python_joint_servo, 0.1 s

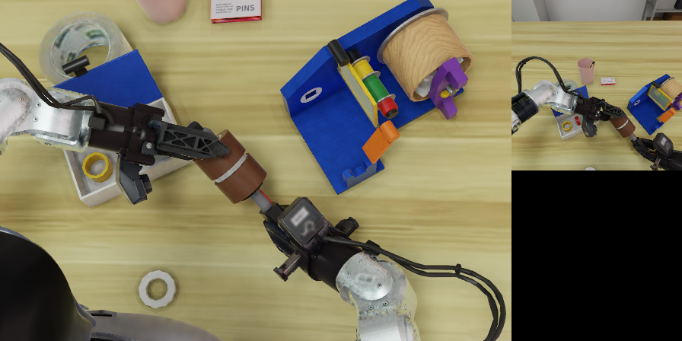R joints 21 -32 8 -22 12 15 40, 202 -98 56, 55 68 -48, -75 66 6, 20. L joints -57 40 -59 24 68 -56 15, 264 -27 115, -5 -88 -47, -27 -44 85, 67. Camera 1 -204 877, 30 15 -94, 6 -99 -14
right.servo_j([0.363, -0.565, 0.142, -0.378, 0.215, 0.265, 0.695])
right.gripper.move(0.020)
left.servo_j([-0.994, 0.692, -1.028, 0.411, 1.194, -0.971, 0.266])
left.gripper.move(0.067)

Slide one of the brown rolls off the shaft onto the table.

right.gripper.move(0.000)
left.servo_j([-0.987, 0.689, -1.030, 0.408, 1.197, -0.964, 0.261])
left.gripper.move(0.068)
